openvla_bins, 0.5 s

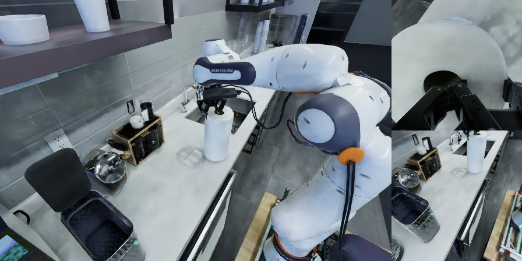R 75 -69 888, 2 78 63, -99 12 -12, 41. Camera 757, 0 -79 -61

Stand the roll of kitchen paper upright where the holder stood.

128 128 128 128 129 128 6
